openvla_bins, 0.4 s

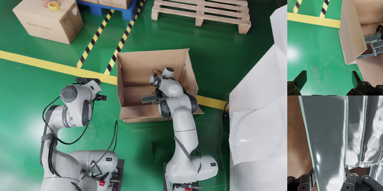R 121 20 1586, -24 65 72, 14 76 -63, 52. L -282 12 1011, 2 5 100, 100 7 -3, 88. Camera 1464, 1 -50 -86

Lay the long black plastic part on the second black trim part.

171 122 138 128 128 127 36 128 128 128 128 128 128 255
